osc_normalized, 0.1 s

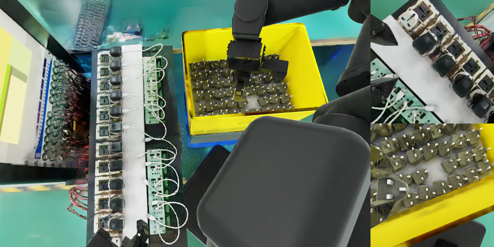R 203 -335 115, -19 -8 -98, -43 90 0, 44. L 177 286 115, 32 2 -95, 4 -100 0, 56. Camera 164 40 817, 17 -20 -97, -76 -65 0

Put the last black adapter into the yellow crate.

[-0.086, -0.120, -0.084, 0.003, -0.007, 0.136, 0.72, 0.000, 0.000, 0.000, 0.000, 0.000, 0.000, -0.05]
